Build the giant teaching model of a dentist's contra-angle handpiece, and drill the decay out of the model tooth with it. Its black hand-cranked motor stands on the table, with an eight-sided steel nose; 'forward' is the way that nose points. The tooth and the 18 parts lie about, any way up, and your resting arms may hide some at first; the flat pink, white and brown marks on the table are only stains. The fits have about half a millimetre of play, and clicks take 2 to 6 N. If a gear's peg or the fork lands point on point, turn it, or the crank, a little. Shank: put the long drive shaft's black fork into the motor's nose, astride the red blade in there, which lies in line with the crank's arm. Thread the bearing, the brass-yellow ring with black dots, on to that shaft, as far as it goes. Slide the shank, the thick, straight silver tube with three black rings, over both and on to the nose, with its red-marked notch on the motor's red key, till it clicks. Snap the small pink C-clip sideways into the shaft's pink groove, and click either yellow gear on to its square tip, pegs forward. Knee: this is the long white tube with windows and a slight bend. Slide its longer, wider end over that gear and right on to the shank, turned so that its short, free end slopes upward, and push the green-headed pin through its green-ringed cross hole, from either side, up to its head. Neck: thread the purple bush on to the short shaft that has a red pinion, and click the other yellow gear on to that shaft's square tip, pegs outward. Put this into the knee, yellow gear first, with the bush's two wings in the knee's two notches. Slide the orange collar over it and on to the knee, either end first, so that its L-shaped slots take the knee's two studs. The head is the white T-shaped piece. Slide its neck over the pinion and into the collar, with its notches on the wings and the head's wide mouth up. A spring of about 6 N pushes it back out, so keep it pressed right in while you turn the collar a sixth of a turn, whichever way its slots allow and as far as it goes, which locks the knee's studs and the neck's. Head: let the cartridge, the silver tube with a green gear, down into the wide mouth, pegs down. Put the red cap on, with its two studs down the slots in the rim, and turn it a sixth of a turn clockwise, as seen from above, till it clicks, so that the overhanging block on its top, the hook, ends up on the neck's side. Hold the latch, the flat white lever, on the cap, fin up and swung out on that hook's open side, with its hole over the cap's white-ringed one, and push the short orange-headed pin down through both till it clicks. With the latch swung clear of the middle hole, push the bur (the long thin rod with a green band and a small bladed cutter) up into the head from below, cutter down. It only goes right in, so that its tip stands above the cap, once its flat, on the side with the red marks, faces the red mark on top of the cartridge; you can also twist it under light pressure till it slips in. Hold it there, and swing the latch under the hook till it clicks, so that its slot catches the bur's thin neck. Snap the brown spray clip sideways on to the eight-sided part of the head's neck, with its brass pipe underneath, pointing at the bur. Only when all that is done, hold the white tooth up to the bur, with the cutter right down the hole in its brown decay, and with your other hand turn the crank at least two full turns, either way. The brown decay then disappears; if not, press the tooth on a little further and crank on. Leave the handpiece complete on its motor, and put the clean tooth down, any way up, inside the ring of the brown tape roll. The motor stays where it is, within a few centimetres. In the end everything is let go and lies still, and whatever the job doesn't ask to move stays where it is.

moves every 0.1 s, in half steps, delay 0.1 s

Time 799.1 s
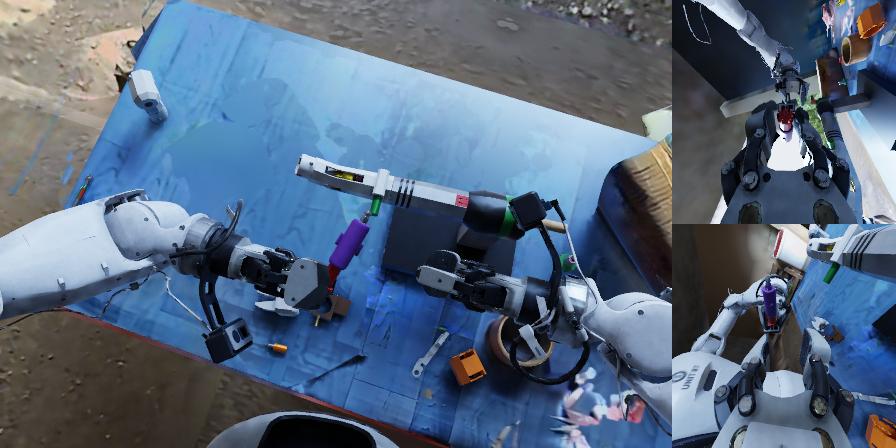C572 R531661286409525533535589529044e615611201 L499659284593488466523592531023e387625264

R591542431482506459500
R590540435482508457500
R588540436479508456500
R586538436479508454500
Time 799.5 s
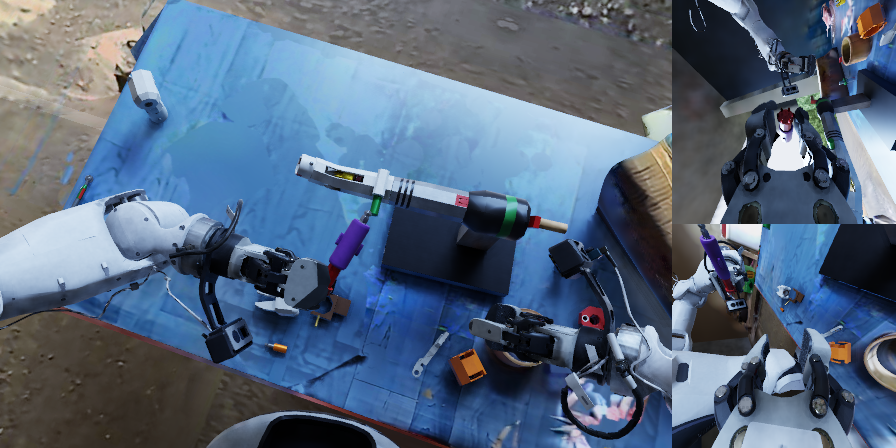C572 R549673271424558530563576513044e617612181 L499659284593488466523592531023e387625264

R586536438481506454500
R584538437481506454500
R584540437481508454500
R584540437481506454500
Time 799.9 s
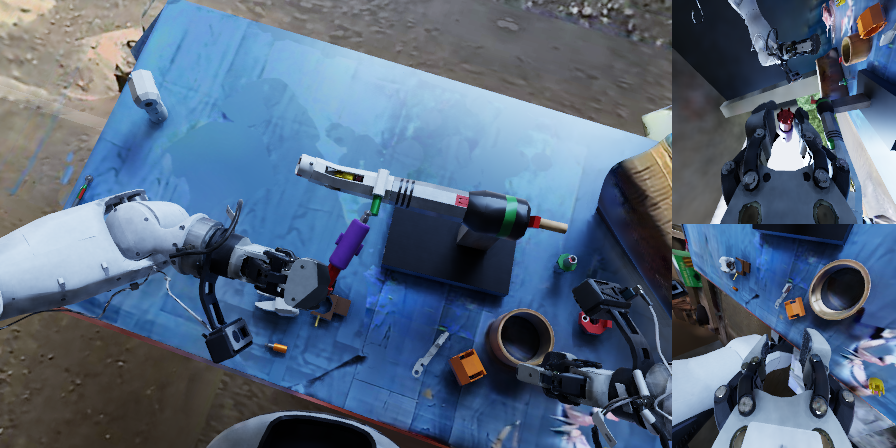C572 R567682258451585521586550499044e615615169 L499659284593488466523592531023e387625264

R585542434479506454500
R586546430479506456500
R586548428480506460500
R588550427482506466500
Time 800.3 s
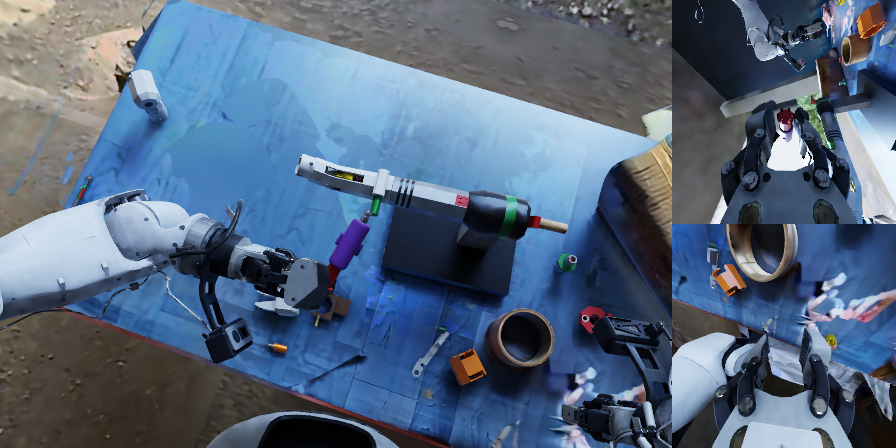C572 R586692244482598509598519490044e613617162 L499659284593488466523592531023e387625264

R588550427483504468500
R567538442488504479500
R544526458492504488500
R525514478496502493500
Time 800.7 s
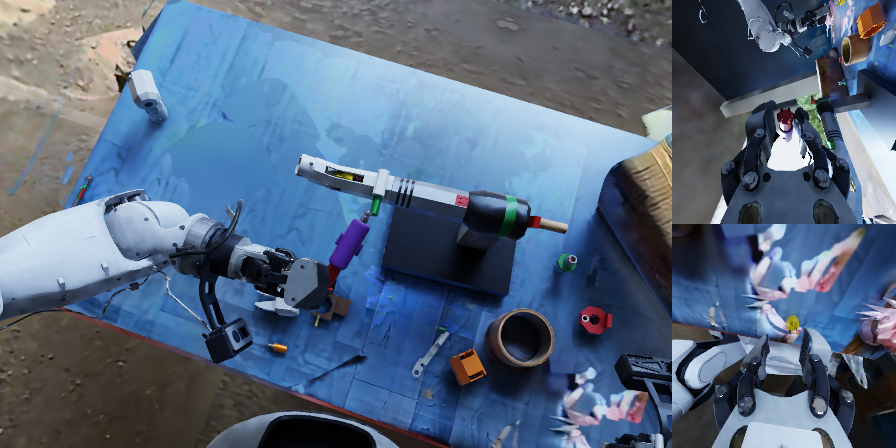C572 R600700233499600501599501486044e612617158 L499659284593488466523592531023e387625264

R508504492e502490501
hold
hold
hold
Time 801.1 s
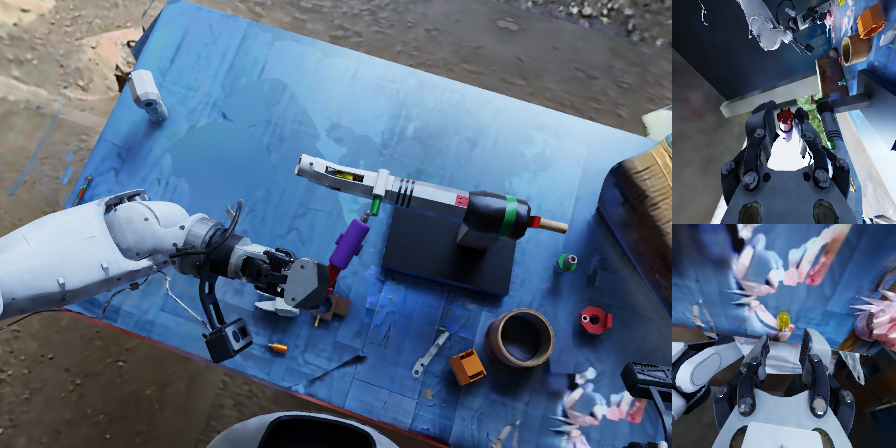C572 R601701231501600500599499486044e611616156 L499659284593488466523592531023e387625264

hold
hold
R499504498510500499500
R499506496520498498500
R498510484536498496500
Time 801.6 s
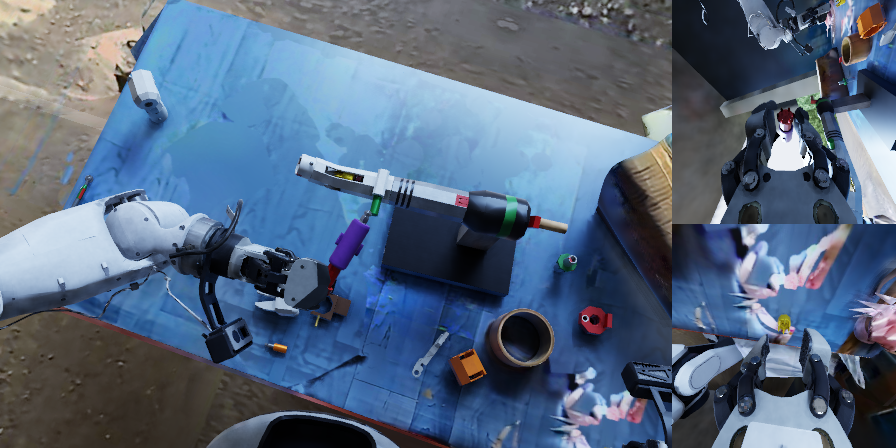C572 R601701232502600508599500487044e607616150 L499659284593488466523592531023e387625264

R496514480550498494500
R492520473551500496500
R491522476547500497500
R494528485529500498500
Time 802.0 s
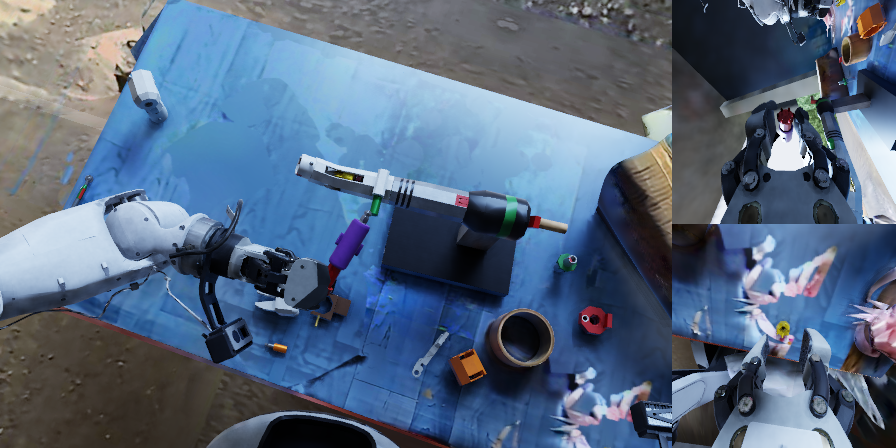C572 R601703231506589545599499490044e594616133 L499659284593488466523592531023e387625264

R496534493513502501500
R500534506
R501534512
R501524512
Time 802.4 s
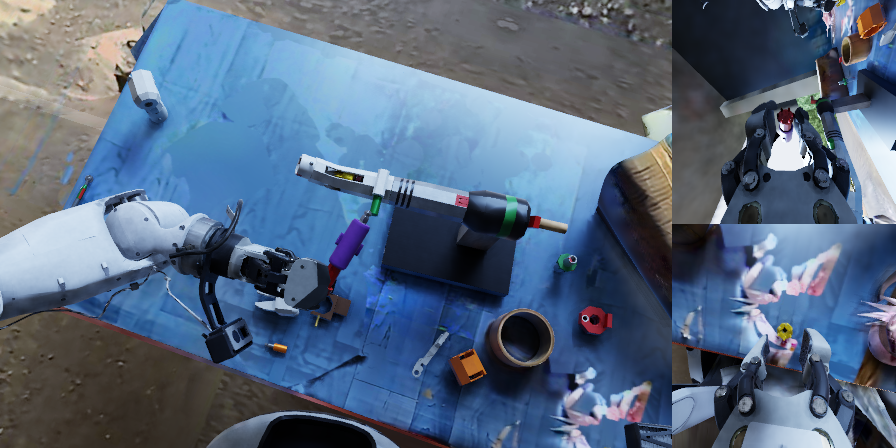C572 R600709231506587550599500489044e591617130 L499659284593488466523592531023e387625264

R502516508
R503510503e511496509
R502504501e508494506
R499502496500500500460
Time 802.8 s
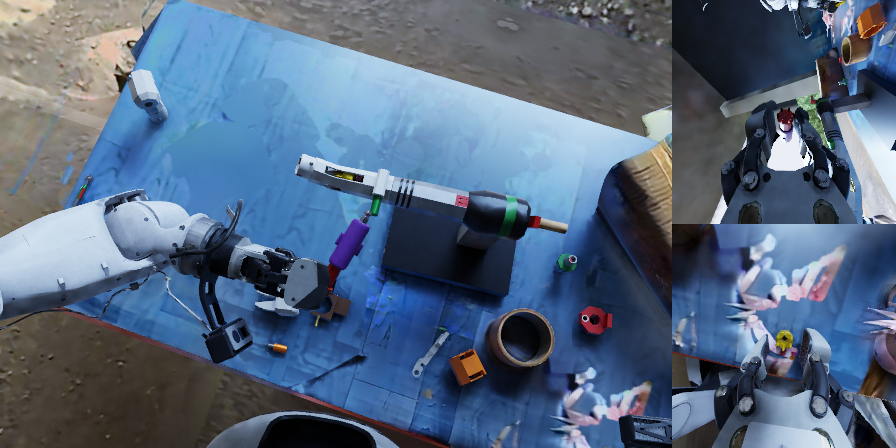C572 R600711232506587550599500489044e593618132 L499659284593488466523592531023e387625264

R501502498500500500460
R501502498500500500469
R501502498500500500479
R501502498498500501479
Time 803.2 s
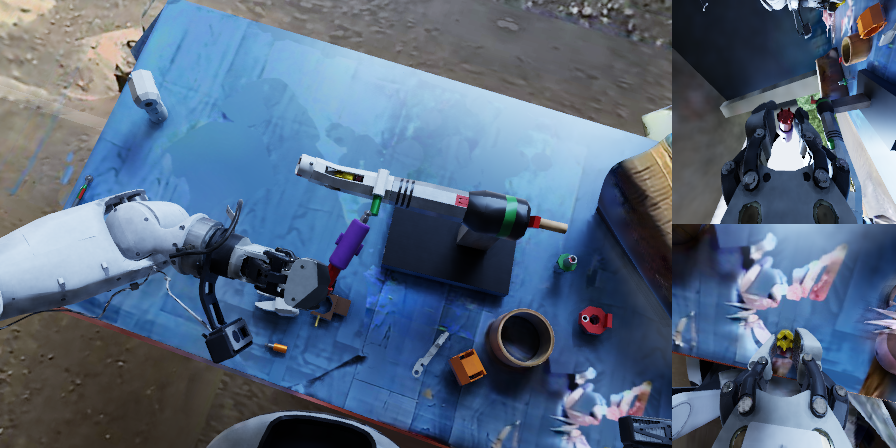C572 R601711233506586550599500489022e593617132 L499659284593488466523592531023e387625264

R501502498498500501479
hold
hold
hold
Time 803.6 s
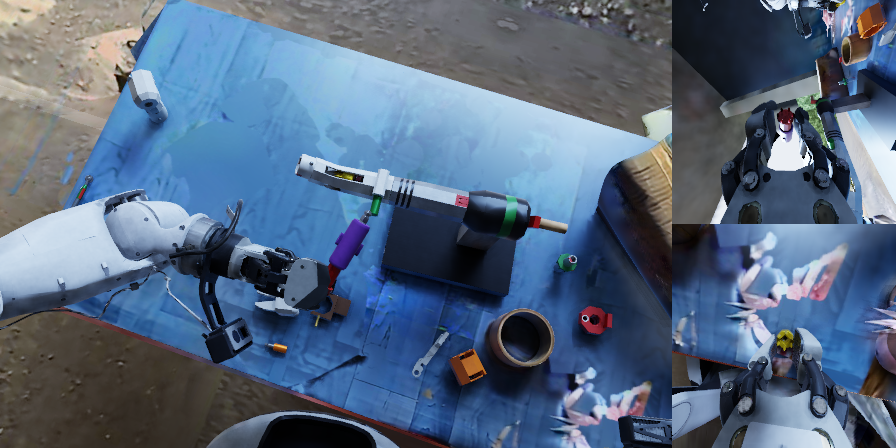C572 R601711232505587550599500489022e593617132 L499659284593488466523592531023e386625264

hold
R502490499 L511508495512496507490
R500478500 L521516492522492512490
R484454517499498502490 L534518486539486522490
R467438530497496505490 L541524484556482530490e469490480
R446426559497494511490 L542514480563480530490e469490480
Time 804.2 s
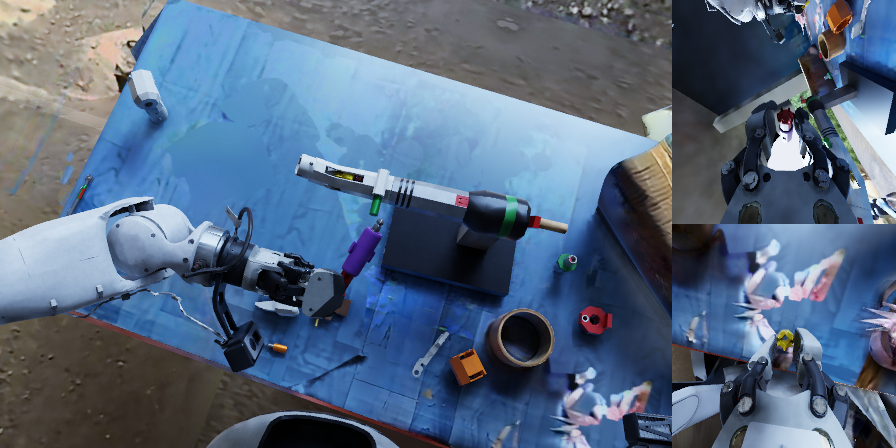C572 R598704234503588547599502490022e595617134 L506666283596514476502582558023e384622262

R428424576495492518490 L542512480561480531490
R421422589493488521490 L543516475561482531490
R423422588491486521490 L545516477561482531490
R425422588490486524490 L540516472544488523490
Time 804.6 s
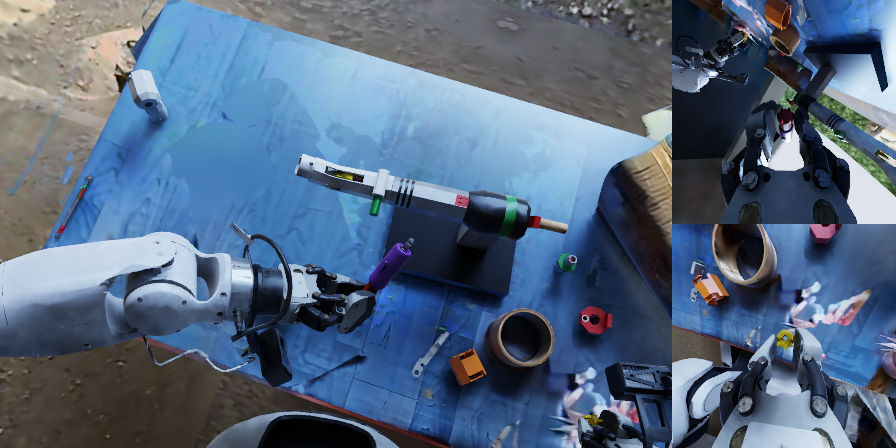C572 R582690248486591539598518494022e605619148 L514671282591542506473546585023e383618263

R427424587489486526490 L533512470532496516490e558436552
R427424587487486527490 L517510485517498510490e543450534
R428426585487486527490 L506504490505502505490
R430426584487488527490
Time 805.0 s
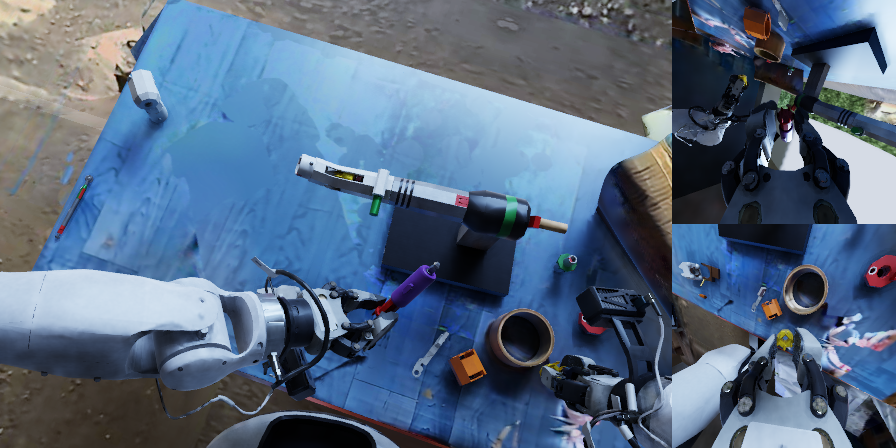C572 R566676264463589527592538500022e615613173 L518673278587547515468532589023e390610269

R430428582487488527490
R428428583487488527490 Le518466512
R427430581488488524490 Le523456514
R427432581489490522490
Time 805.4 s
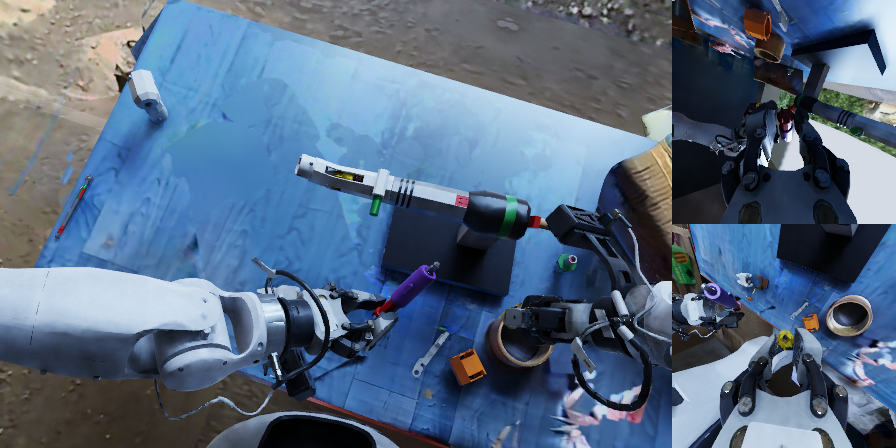C572 R550661280444581514582557503022e615603198 L518673278587547514468532589023e392607271

R425432579489492520490
R432450563492494515490 Le517472508
R441466548494494510490 Le522464511
R464490520497496505490
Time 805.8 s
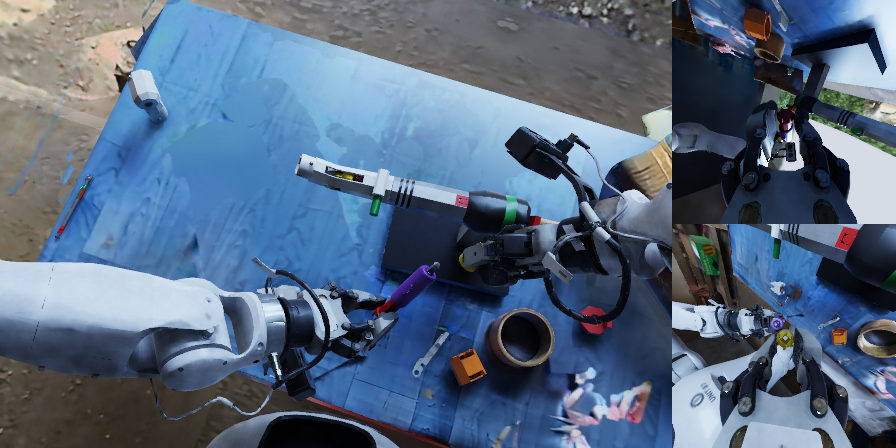C572 R537650293434575506575566502022e610598215 L518673278587547514468532589023e395602272

R480504504
R493508496
R496504495 Le511484503
Le511484503
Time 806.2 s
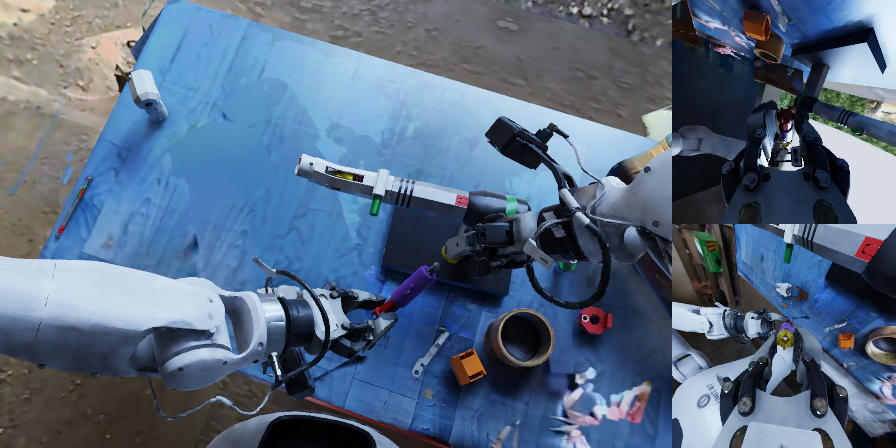C572 R534650293434575506575566503022e609598218 L518673278587547514468532589023e396600273

hold
hold
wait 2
R498506501
R496510499498500501490
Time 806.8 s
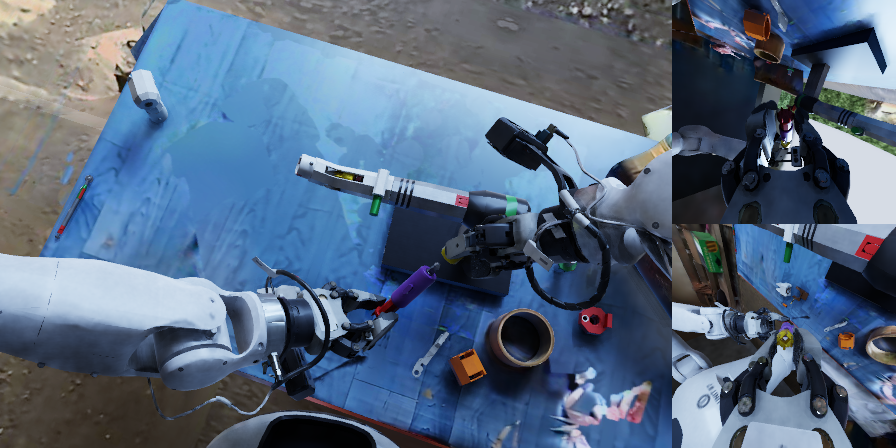C572 R534650293434575506575566503022e609598218 L518673278587547514468532589023e397598273

R495514495
R492514494
R492510494
R497504497
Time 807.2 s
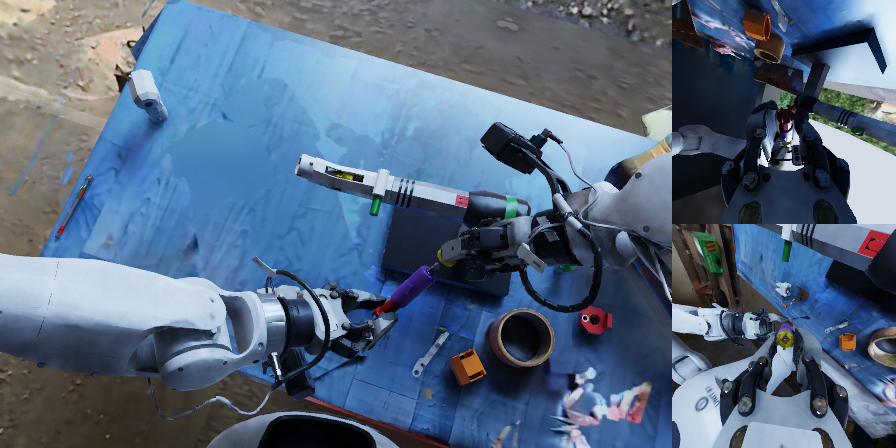C572 R533652292433574505575567503022e609598218 L518673278587547514468532589023e397598273

hold
hold
R499504498498502501490
R499506496501504502490
R496508495
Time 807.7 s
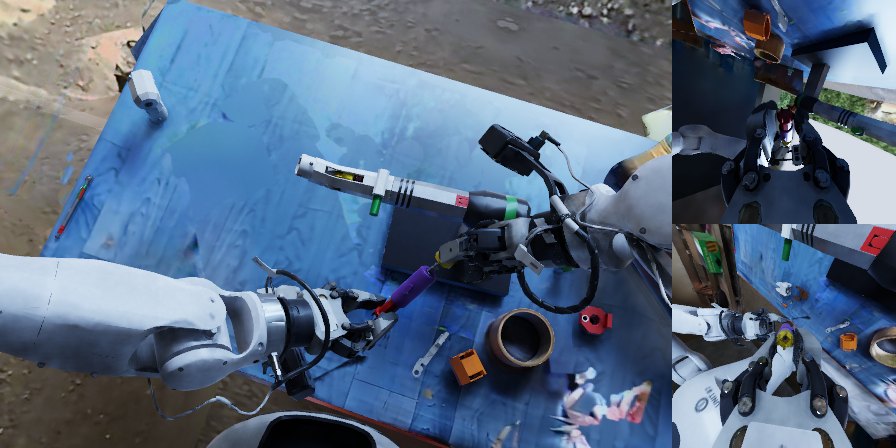C572 R533653292433574506574567502022e609599218 L518673278587547514468532589022e397598273

R493510491
R490510493
R490512493
R492512492
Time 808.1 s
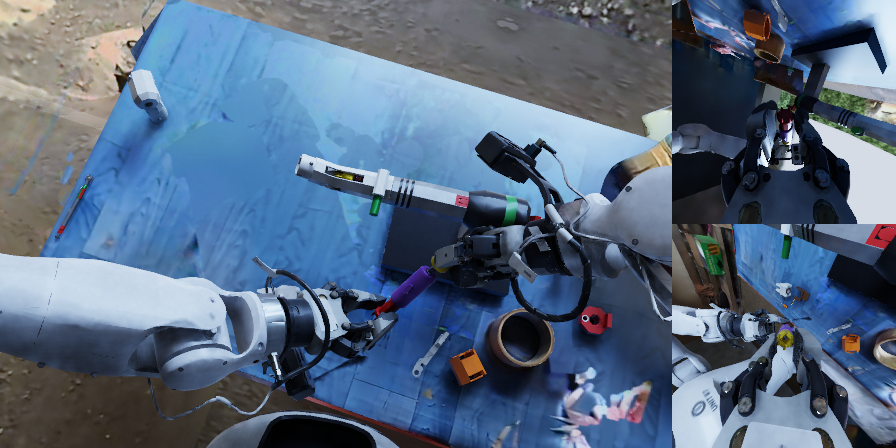C572 R531655291433574507574567502022e609599217 L518673278587547514468532589022e397598273

R492512492
R492510492
R492512492
R491512490
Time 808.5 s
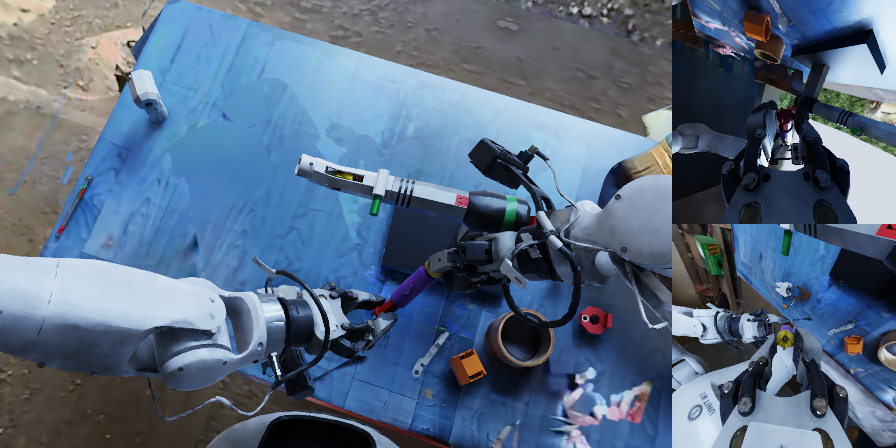C572 R530656290433574507574567502022e610600217 L518673278587547514468532589022e397598273

R491512490
R492510492
R493508491 L502496499
R494506493 L502494501
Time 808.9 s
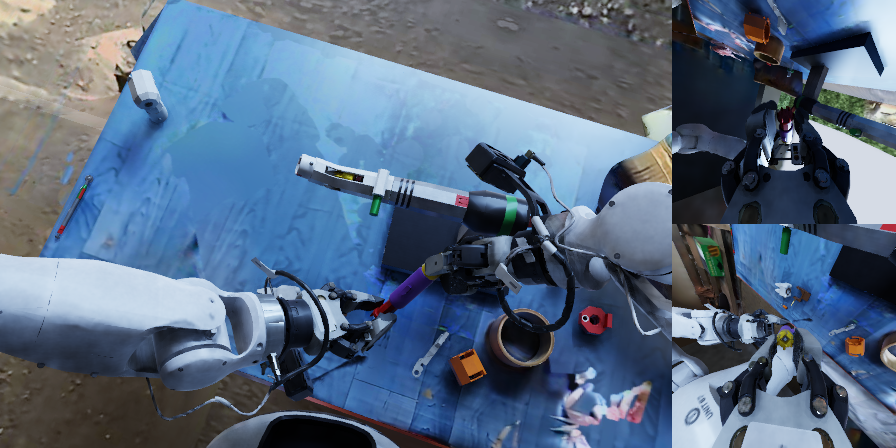C572 R529657290433574508574567501022e610600217 L517674278587548514468532589022e397598273

R494506493 L502494501
R494504493 L502494501
R494504493 L504494501
R494504493 L504494501
R494504493 L502494501
R494504493498498499516 L502494501
R494504493498498499516 L504494501
R496504493498498501514 L504494501
hold
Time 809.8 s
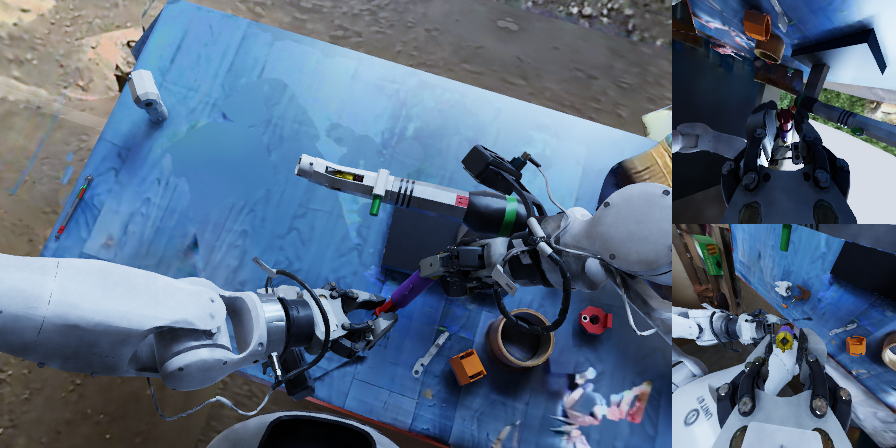C572 R528658289433574507574567501036e610600217 L518673278587547514468532589022e397598273

hold
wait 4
R504494501
R509490502
R524472504502502499500
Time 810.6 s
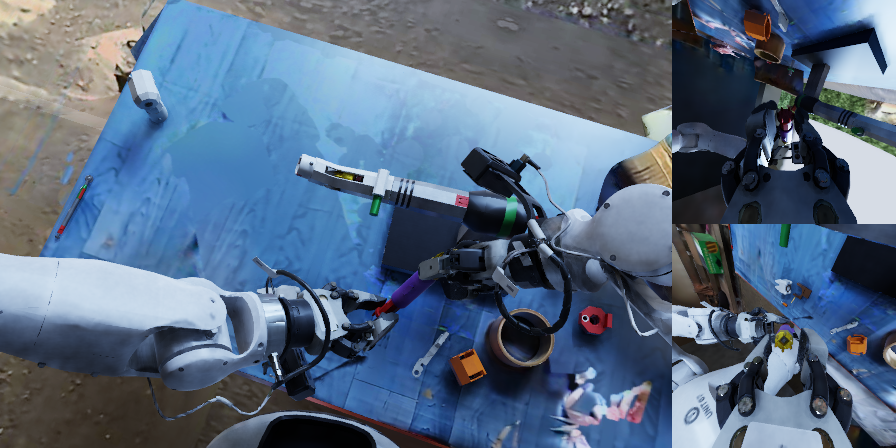C572 R529658288433574506574567501037e610600216 L518673278587547514468532589022e398597273

R539456506 Le520472505
R530428512507504504540 Le524468506
R515410517510506507540
R473404530516508518540
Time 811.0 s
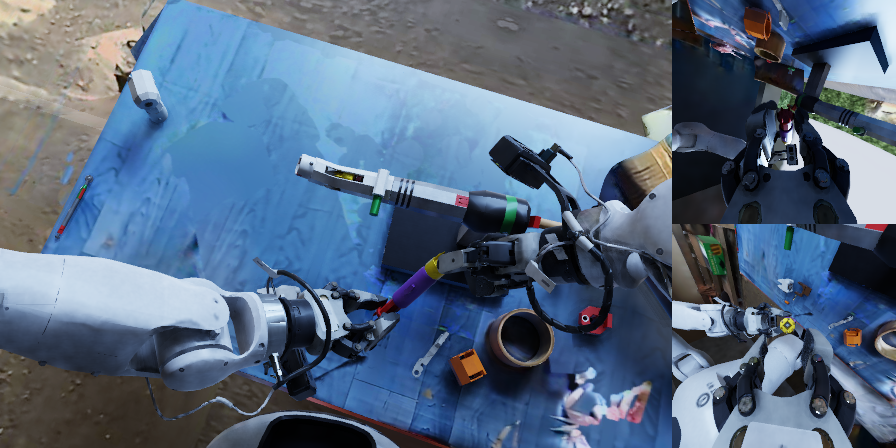C572 R534646289431572509572569501068e611599213 L518673278587547514468531590022e401594274

R442408545520512526540
R422442553519516532540 Le517478501
R412472556519518536526 Le519474503
R436504539513514530511
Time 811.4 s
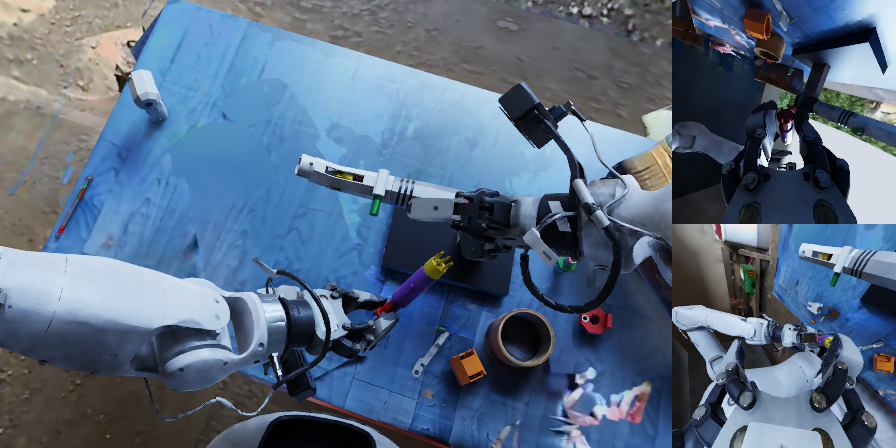C572 R520632300419552527555583504118e611600214 L518673278587547514468532589022e402593274

R460516522508510521500
R482512511503506512500 L487498499489494499490
R494504502 L477496500479490500490e479490491
R501496502 L459494503460480499490e455492480
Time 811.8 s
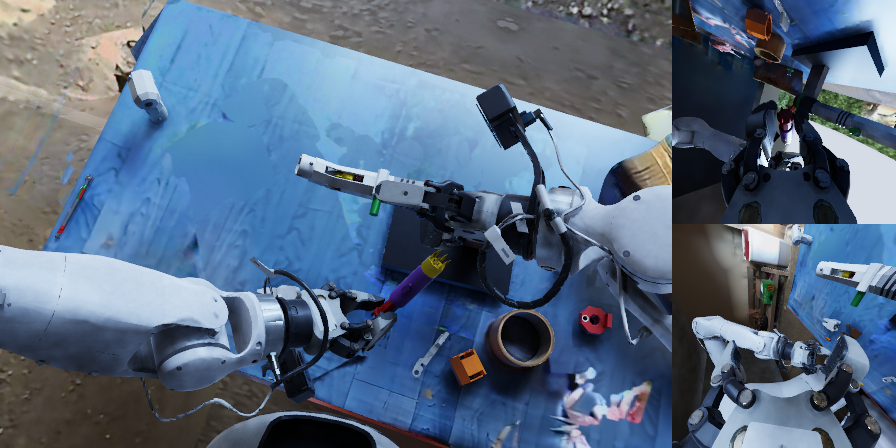C572 R515635303416543532547588505120e611604216 L516673278587548514465539585022e400591273

R501496502 L447490504445474497490
R501496502 L446490507438472495490
R501496502 L453488509436472493490
R501496502 L458488514435472491490
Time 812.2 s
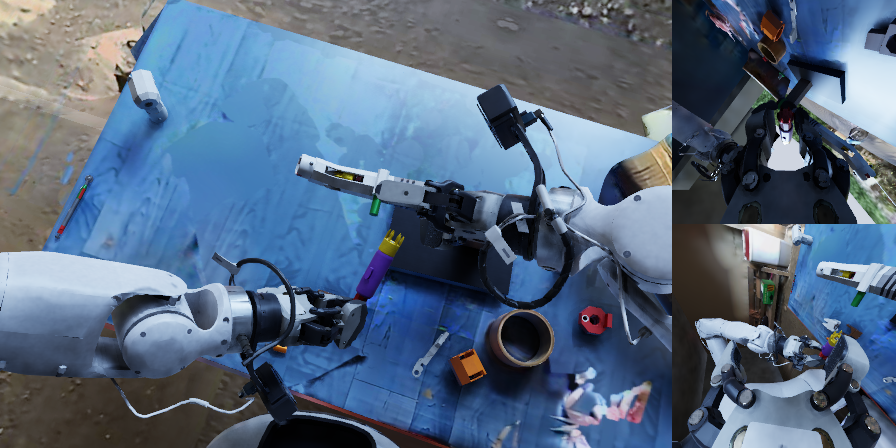C572 R515635303416543532547588505120e611604216 L506672278586551508453571552022e389591267

R501496502 L461488517439474488490
R501496502 L462490521438474486490
L462492519436474487490e453532467
L463492523437474484490e458536468
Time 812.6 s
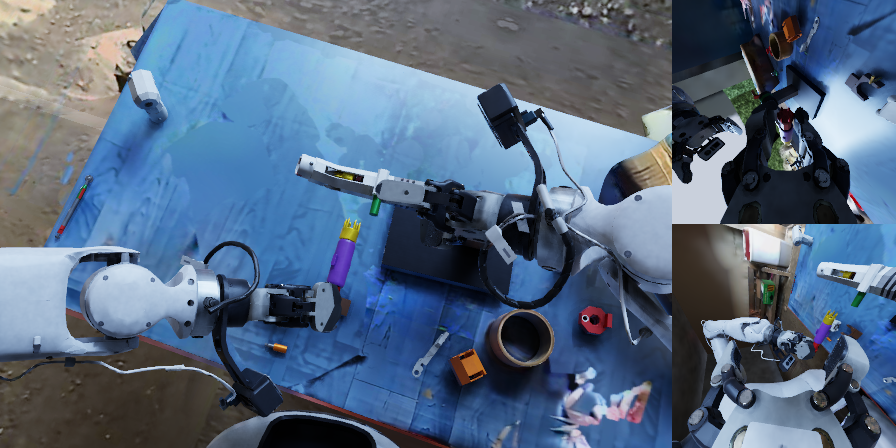C572 R515634303416543532547588505120e611604216 L498669281589545501455589505022e380595262

L465494522436474481490
L465496524438476478490
L465496524438476478490
L466496526440474478490
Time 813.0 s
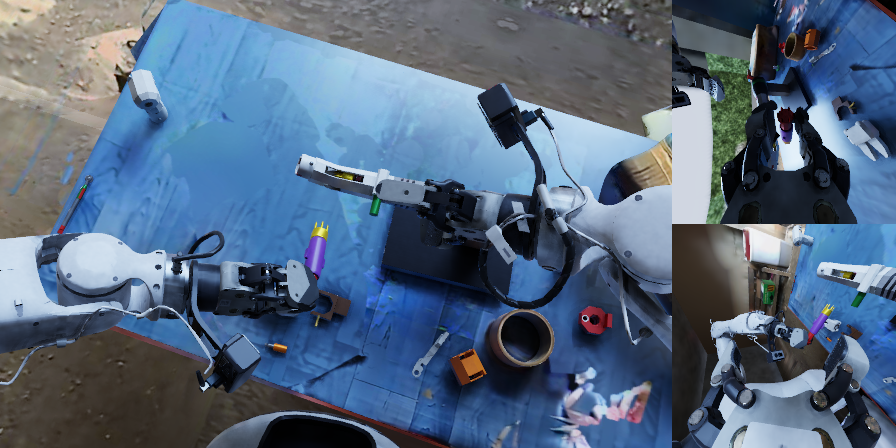C572 R515634303416543532547588505120e611604216 L492667285595531500472585456022e374601257

L467496524439474476490
L468498526440474473490
L466498526440474473490e481536476
L466498526440472473490e480536474
